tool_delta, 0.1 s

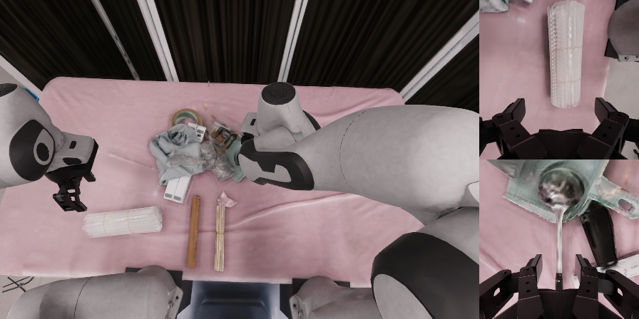R 111 763 312, 8 100 -4, 37 0 93, 42. L -399 680 175, 3 96 -29, 10 -29 -95, 85. Camera 855, 1 93 38, 100 -1 0

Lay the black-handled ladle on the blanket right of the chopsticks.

R500499522500500500499 L500500500500500500501
